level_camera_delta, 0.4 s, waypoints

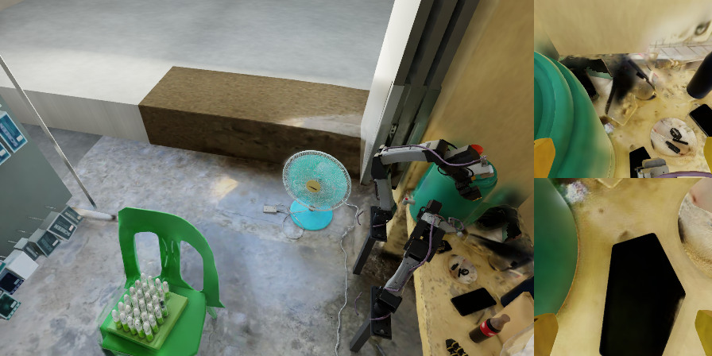R 803 1250 795, 62 78 5, -7 12 -99, 90. L 835 924 821, 81 56 -17, -22 2 -98, 94. Camera 1328, 0 73 69, 100 0 0

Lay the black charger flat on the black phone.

R525557484487512500501 L500500500
